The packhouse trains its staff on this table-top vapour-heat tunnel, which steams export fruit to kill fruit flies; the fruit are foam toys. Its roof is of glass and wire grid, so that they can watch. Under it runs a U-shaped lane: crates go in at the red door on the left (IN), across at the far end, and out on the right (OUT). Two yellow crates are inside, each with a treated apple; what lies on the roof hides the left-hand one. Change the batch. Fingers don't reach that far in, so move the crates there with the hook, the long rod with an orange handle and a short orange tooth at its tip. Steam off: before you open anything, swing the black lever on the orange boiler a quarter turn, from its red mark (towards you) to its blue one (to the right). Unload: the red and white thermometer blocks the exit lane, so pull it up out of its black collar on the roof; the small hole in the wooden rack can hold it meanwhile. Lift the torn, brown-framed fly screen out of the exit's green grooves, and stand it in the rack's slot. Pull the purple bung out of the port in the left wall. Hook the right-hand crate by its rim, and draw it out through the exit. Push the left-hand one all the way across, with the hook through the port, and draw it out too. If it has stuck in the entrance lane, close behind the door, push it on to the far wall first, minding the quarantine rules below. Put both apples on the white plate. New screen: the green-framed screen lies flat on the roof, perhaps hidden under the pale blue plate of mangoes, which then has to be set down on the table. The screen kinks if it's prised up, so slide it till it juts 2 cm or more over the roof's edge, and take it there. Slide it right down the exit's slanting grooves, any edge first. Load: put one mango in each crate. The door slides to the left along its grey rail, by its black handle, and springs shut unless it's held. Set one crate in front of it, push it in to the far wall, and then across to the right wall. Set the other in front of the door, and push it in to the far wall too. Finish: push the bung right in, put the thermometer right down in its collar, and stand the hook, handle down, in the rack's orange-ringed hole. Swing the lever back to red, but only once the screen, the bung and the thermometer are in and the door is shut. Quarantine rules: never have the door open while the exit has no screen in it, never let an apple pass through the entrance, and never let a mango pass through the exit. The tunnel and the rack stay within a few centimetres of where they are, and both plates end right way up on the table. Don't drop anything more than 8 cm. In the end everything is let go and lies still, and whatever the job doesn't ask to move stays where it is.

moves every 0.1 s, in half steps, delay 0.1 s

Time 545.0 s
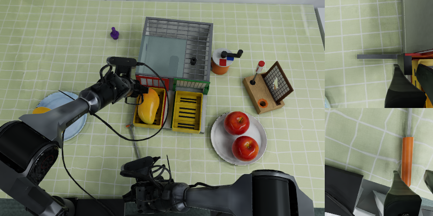C567 R484707272494598518595499532043 L466698353507588547599500486030

R502526504 L501508511
R499524504 L501506508
R500518503 L502502507
R500514503 L502496507
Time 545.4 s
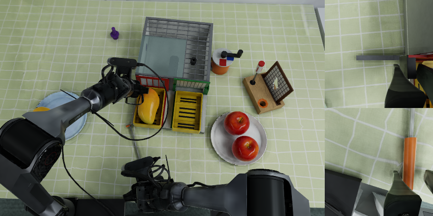C567 R484709273495598518595499532043 L466700354507588547599500486030

R502510501 L500494506
R502510501 L500494506
R502510501500502497460 L502494504503498500477
R502510501500502497460 L502494504503498500477
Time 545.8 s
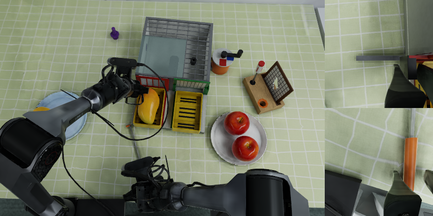C567 R484709273495598518595499532027 L466700354506588547599500487017

R502506501498502499474 L502496504501498498490
R502504501500502500486 L502496504500500500495
R502504501500502500486 L500496503500500500495
R502504501498502499486 L500496503500500500495
L500496503
L500496503
L500496503
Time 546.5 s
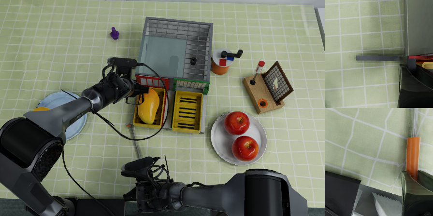C567 R484710273495598518595499532016 L466700354506588547599500488012

L500496503
L500496503
hold
hold
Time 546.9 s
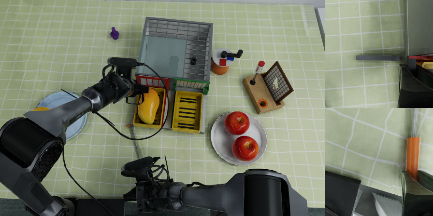C567 R484710273495598518595499532016 L466700354506588546599500488012

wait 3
R503486490
R507470480500500500490
R507442477 L480498504
R505414478499502502490 L459498507
R500410484 L449498507
R498414472492510512490 L428498510
R503422460487518515490 L416498512
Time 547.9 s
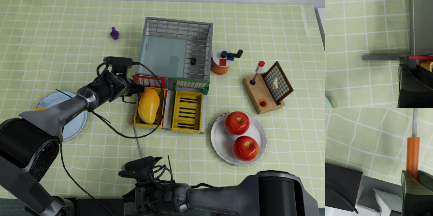C567 R485700271496598518596499528016 L461700355506589546599499487012

R503438460487516515490 L428498510
R503460460487516510490 L433498511
R504476461488512508490 L437498509
R506482463489510507490 L440498509
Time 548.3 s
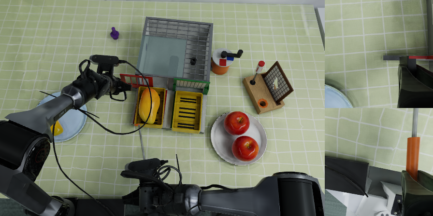C567 R485694266492599512598506516016 L451700356507589545599499487012

R506482466490508505490 L448498508504500501490
R502482473493504505490 L464498506
R504488480 L469498505
R506494484497498503490 L472498505
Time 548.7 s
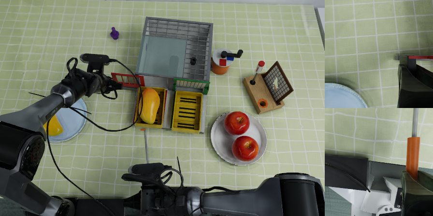C567 R486695264493599509599506511016 L445700357506589545599499487012

R505498485497498500490 L470498504
R502498486 L472496505
R502500486 L472496505
R505504485497496500490 L473496503
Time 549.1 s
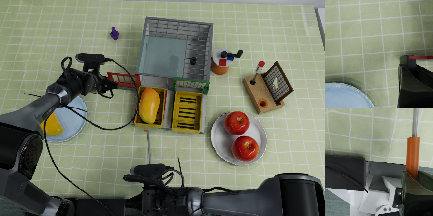C567 R488696263494599508599505510016 L442700357506589545599499487012

R503502487 L479498503
R500498487 L485496503
R498494487 L490496502
R499492489 L490498502
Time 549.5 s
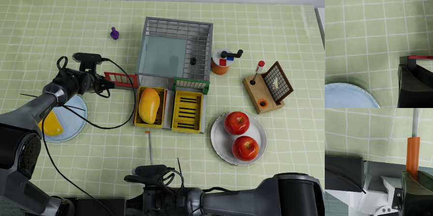C567 R488697263495600508599504510016 L440700357506589545599499487012

R499492489 L490496502
R498492490 L490496502
R498492490 L490496502
R498492493 L490498502
R498492496 L490498502
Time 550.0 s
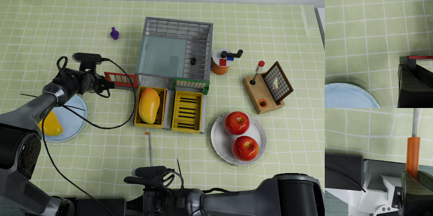C567 R488697261495600507599504510016 L440700357507589545599499487012

R498494499 L490496502
L490496502
L490496502
L493498502
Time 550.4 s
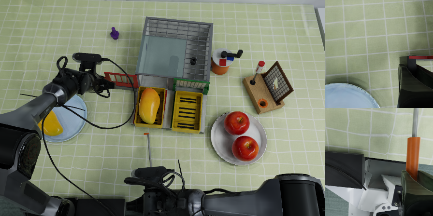C567 R488696261494600507599505511016 L440700357507589545599499487012

L493498502
R499502520498502499490 L492498501
R497504540496504499490 L490496502
R498504551 L493498502
R498502554499504502490 L493498502
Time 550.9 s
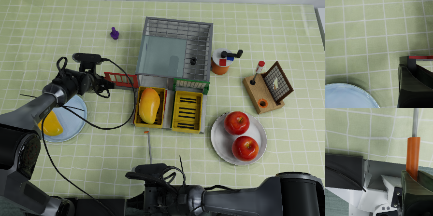C567 R488696265494600505599506510016 L440700357507589545599499487012

R498504554 L492498501
R496504557500504503490 L493498502
R497504568 L493496502
R497504577 L492498501
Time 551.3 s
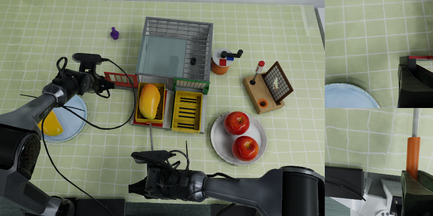C567 R489696274493600505599507509016 L440700357507589546599499487012

R501504585502504501490 L493498502
R501504588 L493498502
R503504589 L492498501
R504502590500504500490 L492498501
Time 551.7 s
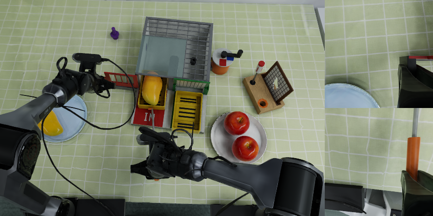C567 R489696287492600505599508508016 L440700357507589546599499487012

R504502590 L492498501
R507502590 L493498502
R508504589498504499490 L493498502
R510504587 L493496502
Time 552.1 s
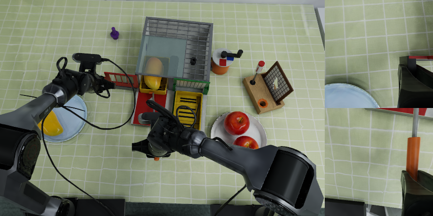C567 R490696302490599506599509506016 L440700357507589546599499487012

R510504587 L493496502
R509504584498504499490 L493498502
R509504560 L493498502
R508504552 L492496501
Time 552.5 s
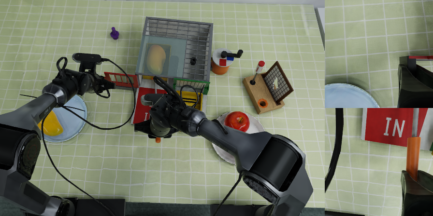C567 R491696314490599505599509505016 L440700357507589546599499487012

R508504546 L492498501
R505504546 L493498502
R506504542 L493498502
R504504530 L492498501
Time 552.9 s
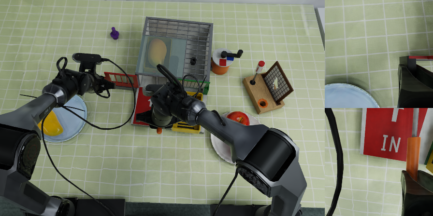C567 R491696321491599505599509505016 L440700357507589546599499487012

R505504525 L493496502
R505504525 L493498502
R505504525500504500490 L493498502
R505504525 L492498501
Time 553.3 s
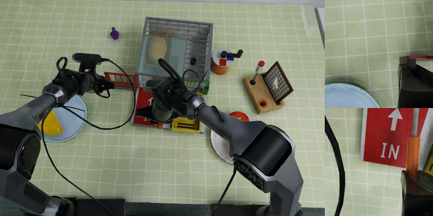C567 R492696324491599505599509505016 L440700357507589546599499487012

R505504525 L492498501
R505504525 L493496502
R504504520 L493498502
R504504514 L492498501
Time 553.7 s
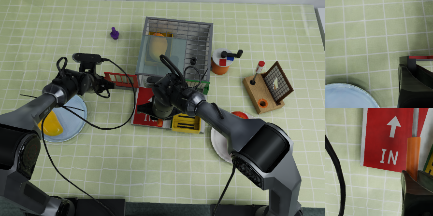C567 R492696326490599505599510504016 L440700357507589546599499487012

R504504511 L493498502
R505504510 L493498502
R505504510 L493496502
R505504510 L492498501
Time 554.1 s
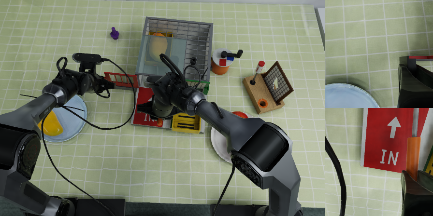C567 R492696326490599505599510504016 L440700357507589546599499487012

R503502508 L492498501
R503502508 L493498502
R503500508 L493498502
R503500508 L493498502
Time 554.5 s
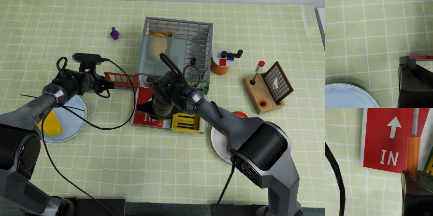C567 R492696326490599504599509505016 L440700357507589546599499487012

R503500505 L492498501
R503500505 L492498501
R503500505 L493498502
R503500505 L493498502
R503500505 L492498501
R503500505 L492496501
R503500505 L493498502
R500498479 L493498502
R498498451501500498490 L492496501
R495494422 L492498501
R487488399500492497490 L493498502
R479488390498488499490 L493498502
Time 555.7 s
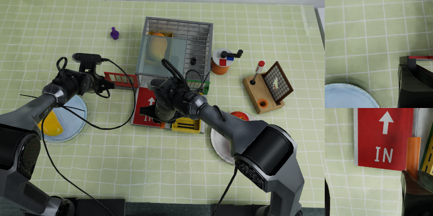C567 R494697320492600506600508500016 L440700357507589546599499487012

R480488388498486499490 L492498501
R483490388498486499490 L492498501
R486488390500486497490 L493498502
R475488394501482496490 L493498502
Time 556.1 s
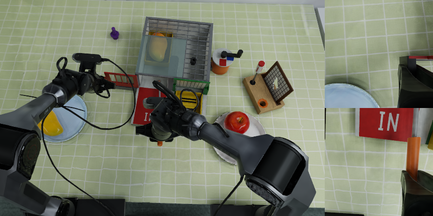C567 R492696306493600506600507502016 L440700357507589546599499487012

R464490398504480495490 L492498501
R457490397507476495490 L493498502
R473492421504480495490 L493498502
R474496423504480495490 L510498498
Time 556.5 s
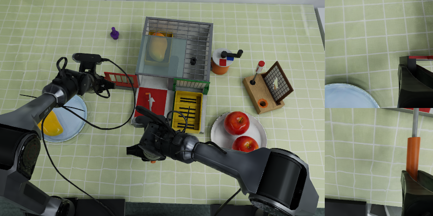C567 R485695293494599509599505510016 L440700357507589546599499487012

R468500417505478494490 L527498497
R460502405509474492490 L542500494
R470504424507478492490 L539500494
R476520427507478492490 L556498493
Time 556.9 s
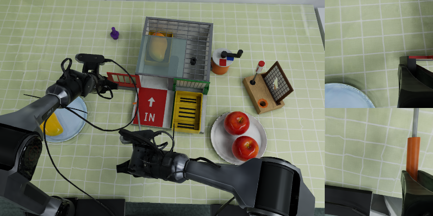C567 R479695283494599514598504519016 L444700357506588547599500487012

R479534426505480491490 L572498490
R482532432505480491490 L569498490
R490534450502484494490 L566498491
R496530468501488498490 L563498491
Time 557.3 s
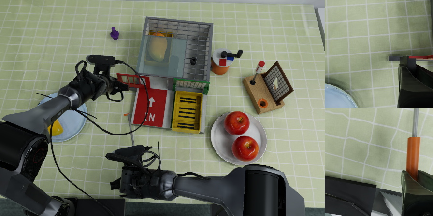C567 R477700277497599516597500523016 L451700356506588547599500487012

R502532476500490497490 L557498491
R510532477500490494490 L551498493
R510526477500490494490 L539498494
R510522477498490496490 L534498495
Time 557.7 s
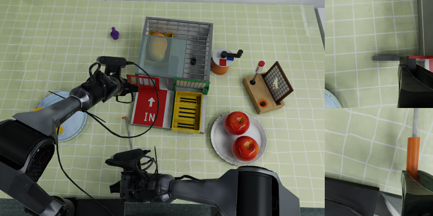C567 R476705277495598517597500524016 L460700355506588547599500487012

R510520477498490496490 L531498495
R511522478500492494490 L531498495
R511522478500492494490 L530498496
R511522478500492494490 L528498495
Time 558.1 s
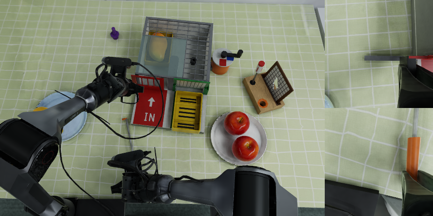C567 R476707277495598517597501524016 L463700355506588547599500487012

R511522478498490493490 L528498495
R510516479498490493490 L521498497
R510510479500490494490 L515500497
R511506478498492496490 L510500498
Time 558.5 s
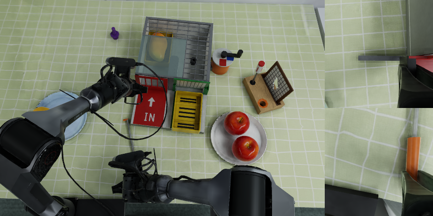C567 R476710277495598517597501524016 L466700354506588547599500487012

R510504477498490496490 L510498498
R510504477500490494490 L508500497
R510504477500490494490 L508500497
R511504481498492496490 L507498498
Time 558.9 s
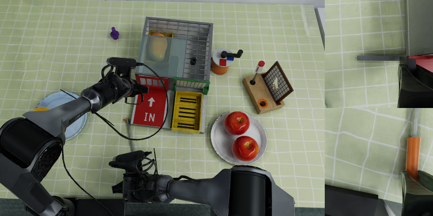C567 R476710277495598518597500525016 L466700354506588547599500487012

R510504482498494496490 L501500498
R507502485 L501500498
R503502490
R502502494
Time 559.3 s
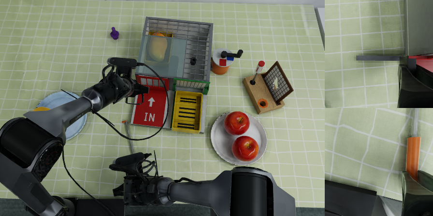C567 R477710275495598518596500527016 L466700354506588547599500487012

R503502497
R503502497
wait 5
R501502498498500499526
R501502498498500499526
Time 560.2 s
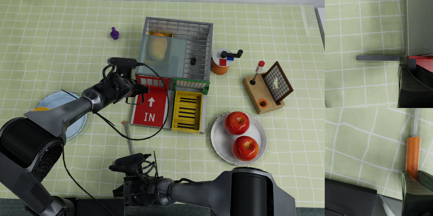C567 R477710275495598517596500528022 L466700354506588547599500488012

R500500500500502500519
R495496509
R494496510
R495496509
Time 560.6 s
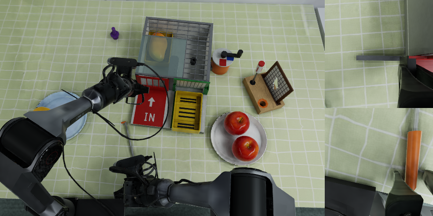C567 R478710273497599515596499528041 L466700354506588547599500488012

R495496509
R496470507
R496442505
R507426519504504501540 L500500500500500500519
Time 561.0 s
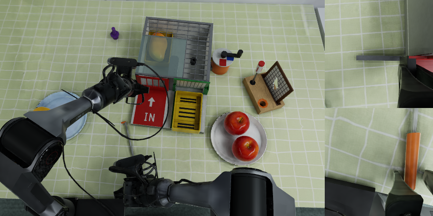C567 R478708274497599517596498527041 L466700354506588547599500488012

R517420536509510502540 L500500500500500500519
R523430541511510502540 L498502499498500499513
R533452557517514502526 L494492479
R541470569519518503513 L493476471
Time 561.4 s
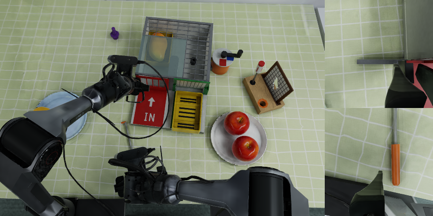C567 R481698280498597522597497523098 L467698356506587549599501486030

R548484576521522503500 L493464462
R554488578521522503500 L491464443493496499512
R554486575523522504500 L493466425490494499512
R552484574522520505500 L491468416487492500506
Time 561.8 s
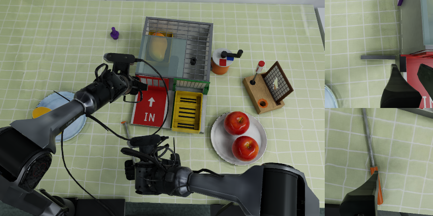C567 R490696292503594534599493511101 L466689350506587550599500487041

R552484568522520505500 L487484407483488498500
R553484564522518505500 L482498401481484497500
R554484562523518507500 L481510397480482499500
R541486548518512507500 L485514419483486498500
